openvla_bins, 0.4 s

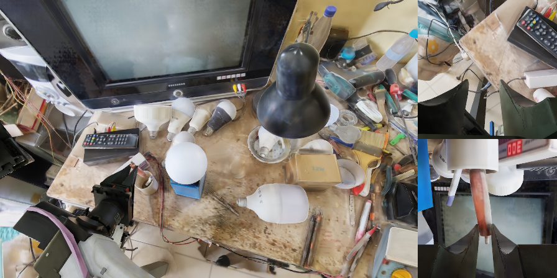R -184 79 510, 15 -41 90, -98 -20 8, 14. L -377 46 416, -38 -8 92, 80 -54 28, 38. Camera 628, 0 -45 -89

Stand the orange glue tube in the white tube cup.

129 138 151 129 127 126 0 128 128 128 128 128 128 110
